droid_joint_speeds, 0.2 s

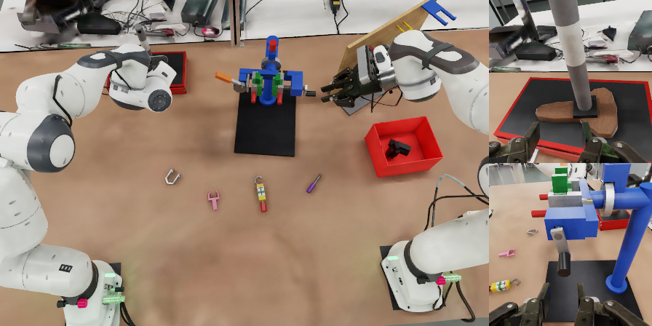R joints 13 -4 -4 -135 72 123 -119, 497 -265 287, 11 83 -55, 99 -13 0, 35. L joints -12 30 -10 -109 99 143 -109, 720 348 155, 76 29 -59, 21 -96 -19, 52. Camera -164 24 1267, 41 -2 -91, -6 -100 -1

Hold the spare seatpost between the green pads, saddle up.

[0.00, 0.00, 0.00, 0.00, 0.00, 0.00, 0.00, 0.61, -0.12, 0.01, 0.09, -0.04, 1.01, -0.16, -1.06, 0.41]
